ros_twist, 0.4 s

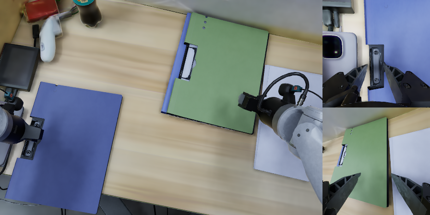R 464 -228 53, 53 27 -80, -9 -92 -37, 75. L 323 339 15, 11 -7 -99, -7 -100 6, 40. Camera 142 -22 874, 33 3 -94, 10 -100 0

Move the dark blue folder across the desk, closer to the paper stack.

right_twist: {linear: {x: 0.000, y: 0.000, z: 0.000}, angular: {x: 0.00, y: 0.00, z: 0.00}}
right_gripper: {position: 0.075}
left_twist: {linear: {x: 0.001, y: 0.001, z: -0.005}, angular: {x: 0.00, y: 0.00, z: 0.00}}
left_gripper: {position: 0.039}
